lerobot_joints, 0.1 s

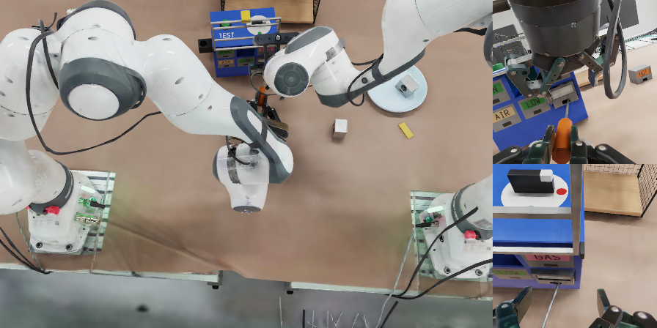R joints 30 28 29 -119 -88 141 120, 401 -17 86, 62 7 -78, 14 -99 2, 74. L joints -59 43 -25 -121 105 90 -141, 303 11 71, 98 -5 -18, -10 -95 -28, 18. Camera -250 19 1061, 34 2 -94, 6 -100 0
{"right_j1.pos": 30.0, "right_j2.pos": 28.1, "right_j3.pos": 28.5, "right_j4.pos": -119.3, "right_j5.pos": -88.0, "right_j6.pos": 140.7, "right_j7.pos": 119.6, "right_grip.pos": 89, "left_j1.pos": -58.8, "left_j2.pos": 42.8, "left_j3.pos": -25.4, "left_j4.pos": -121.0, "left_j5.pos": 105.1, "left_j6.pos": 90.0, "left_j7.pos": -140.7, "left_grip.pos": 21}

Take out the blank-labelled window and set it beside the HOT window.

{"right_j1.pos": 31.2, "right_j2.pos": 30.8, "right_j3.pos": 27.7, "right_j4.pos": -116.7, "right_j5.pos": -91.3, "right_j6.pos": 140.4, "right_j7.pos": 122.2, "right_grip.pos": 89, "left_j1.pos": -59.5, "left_j2.pos": 43.5, "left_j3.pos": -26.1, "left_j4.pos": -120.5, "left_j5.pos": 103.9, "left_j6.pos": 88.2, "left_j7.pos": -142.3, "left_grip.pos": 0}
